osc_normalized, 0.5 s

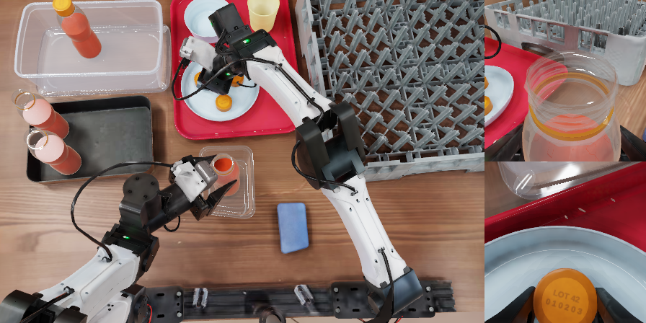R 506 106 27, 18 54 -82, 95 -32 -1, 38. L 247 64 122, 56 -78 -27, -82 -58 -1, 59. Camera 24 31 890, 30 -1 -95, -3 -100 0

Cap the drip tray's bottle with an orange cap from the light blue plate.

[-0.211, -0.081, 0.509, 0.215, -0.114, 0.161, 0.29, -0.004, -0.003, 0.001, 0.000, -0.001, -0.003, 0.01]
